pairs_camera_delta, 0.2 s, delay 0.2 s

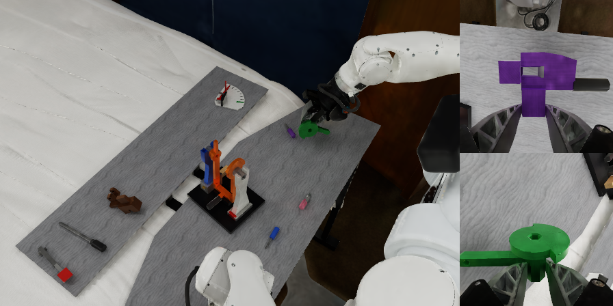R 220 -94 1111, -47 53 70, -88 -25 -40, 22. L -12 295 807, -9 43 90, -49 77 -41, 24. Camera 1038, 0 -63 -78

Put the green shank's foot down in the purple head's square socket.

R: position x=-60 y=+9 z=-87 rotation rx=+10.8 ry=-26.8 rz=-5.1 grip=-22 | L: position x=-7 y=-35 z=-22 rotation rx=+8.8 ry=+8.3 rz=+24.9 grip=-24
